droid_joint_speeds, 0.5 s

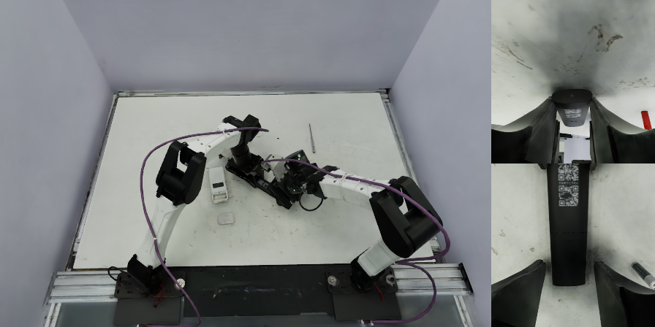R joints 32 91 46 -14 -11 -17, 273 -103 25, 33 44 -84, 80 -60 0, 53. L joints -34 138 113 -65 13 -88, 339 -13 14, -14 -18 -97, 80 -60 0, 40. Camera -170 19 950, 52 0 -85, -2 -100 -2

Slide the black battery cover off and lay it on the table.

[0.00, 0.00, 0.00, 0.00, 0.00, 0.00, 0.42, 0.00, -0.01, -0.01, 0.00, 0.00, 0.00, 0.73]
